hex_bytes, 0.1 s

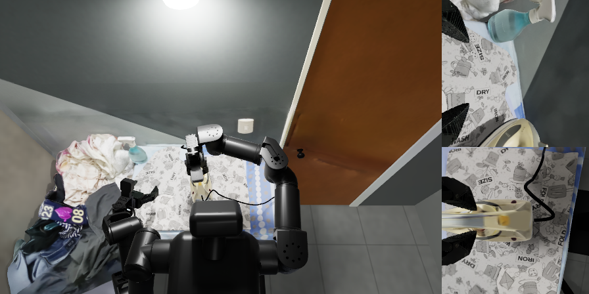R -125 1161 549, 1 100 -1, -99 1 -16, 36. L -369 1201 525, 22 56 80, 96 1 -27, 95. Camera 1332, -1 86 51, 100 2 0

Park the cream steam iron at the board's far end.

7FF8027FB800800800FFF800800800800800800000
